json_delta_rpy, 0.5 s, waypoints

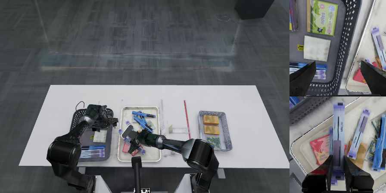R 211 44 84, 23 27 -94, 81 -58 4, 19. L 287 213 109, -1 -6 -100, 20 -98 5, 88. Camera -84 -18 1031, 54 0 -84, -1 -100 -1

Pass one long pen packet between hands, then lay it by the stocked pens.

{"right": {"position": {"x": -6.8, "y": 19.9, "z": 13.4}, "rotation": {"roll": 2.6, "pitch": -0.7, "yaw": 0.6}, "grip": 0.07}, "left": {"position": {"x": -14.2, "y": -26.0, "z": 10.8}, "rotation": {"roll": 2.1, "pitch": -0.5, "yaw": 24.5}}}
